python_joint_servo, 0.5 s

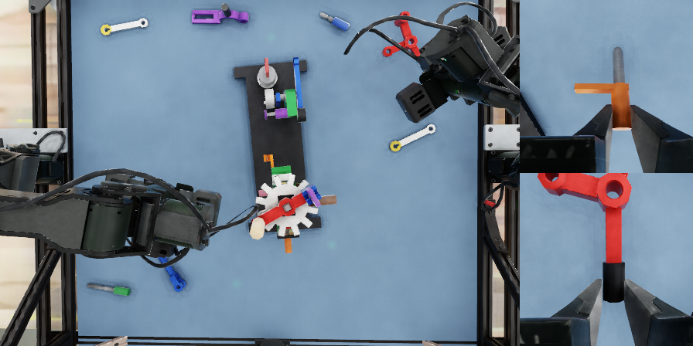R joints -37 72 36 -38 15 14, 177 -303 62, 36 6 -93, 58 -80 17, 16. L joints -12 94 65 -59 -4 91, -45 172 95, 6 -7 -100, 21 98 -5, 14. Camera 4 2 697, -2 3 -100, 0 -100 -3
right.servo_j([-0.646, 1.259, 0.624, -0.662, 0.259, 0.248])
right.gripper.move(0.016)
left.servo_j([-0.201, 1.642, 1.141, -1.036, -0.074, 1.585])
left.gripper.move(0.014)

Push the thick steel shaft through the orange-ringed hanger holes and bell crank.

right.gripper.move(0.000)
left.servo_j([-0.217, 1.653, 1.112, -0.947, -0.141, 1.469])
left.gripper.move(0.000)
